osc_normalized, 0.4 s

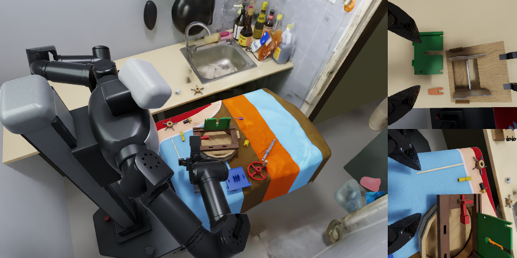R 251 -39 79, 19 55 -81, 94 -35 -2, 92. L -41 521 80, -14 3 -99, -16 -99 -1, 92. Camera 32 -555 1146, 23 53 -82, 92 -40 0

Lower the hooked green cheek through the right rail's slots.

[0.000, 0.000, 0.000, 0.000, 0.000, 0.000, -1.00, -0.037, 0.003, -0.222, -0.013, -0.001, 0.018, -0.78]
